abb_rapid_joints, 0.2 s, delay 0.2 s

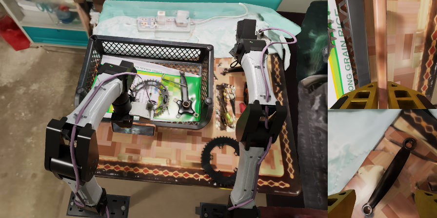R joints 1 142 134 -54 23 40, 588 -282 105, 45 -38 -81, -69 -72 -5, 66. L joints -10 106 83 -80 9 80, 281 154 93, -25 -10 -96, -97 0 25, 9. Camera 27 19 868, 38 1 -92, 8 -100 2
T_ROB_R: MoveAbsJ [1.0,141.8,134.2,-53.5,22.9,39.8], vmax, fine, tool0;
T_ROB_R: g_MoveTo 65.8;
T_ROB_L: MoveAbsJ [-10.4,106.3,83.0,-79.6,8.6,79.8], vmax, fine, tool0;
T_ROB_L: g_MoveTo 8.8;

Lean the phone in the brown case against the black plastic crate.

T_ROB_R: MoveAbsJ [0.8,144.7,132.3,-50.5,27.7,41.0], vmax, fine, tool0;
T_ROB_R: g_MoveTo 64.5;
T_ROB_L: MoveAbsJ [-9.9,106.6,83.9,-81.7,9.9,81.1], vmax, fine, tool0;
T_ROB_L: g_MoveTo 0.0;
